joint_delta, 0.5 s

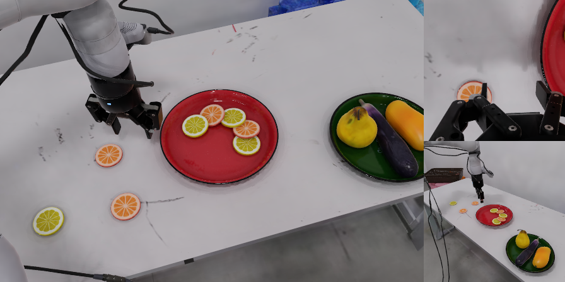R joints 66 46 125 -97 -55 -79 30, 444 283 56, 7 1 -100, 0 -100 -1, 67. Camera -2 3 707, 56 15 -81, 19 -98 -4

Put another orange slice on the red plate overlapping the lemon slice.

R521452425508493488620499
